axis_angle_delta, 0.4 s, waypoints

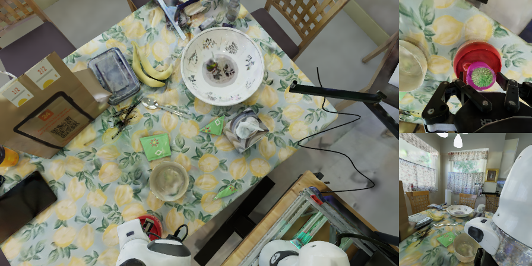R 394 258 91, 16 6 -99, -30 95 1, 74. Camera 364 -5 1060, 13 -14 -98, -73 -68 0

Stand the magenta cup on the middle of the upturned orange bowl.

position: 0.0 -0.1 5.1; rotation: -0.82 -0.41 0.39 0.5; gripper: 8.7
